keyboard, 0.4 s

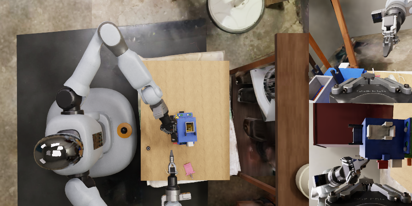R 129 1712 -235, -3 12 99, 0 99 -12, 0. L 157 1725 -178, 44 43 -79, -90 25 -37, 0. Camera 1992, 2 100 1, 100 -2 0

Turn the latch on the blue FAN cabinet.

R> d17 f33 w10 k5 q2
